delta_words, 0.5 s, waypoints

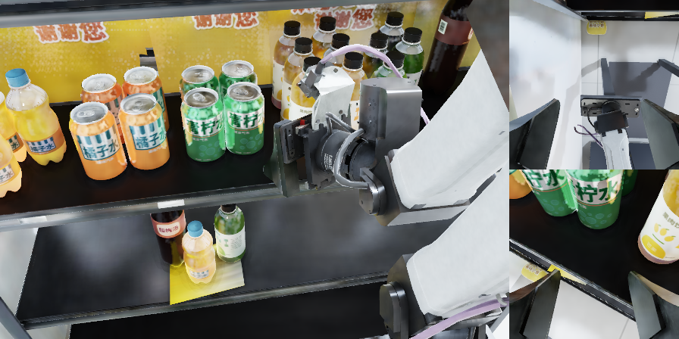R 52 430 478, -59 33 74, 80 8 60, 73. L -359 175 300, -9 89 45, 98 0 18, 87. Camera 486, 0 69 73, 100 0 0

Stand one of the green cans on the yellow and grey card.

R left 15 up 24 away 26 tipaway 7 ccw 1 close 1 L right 0
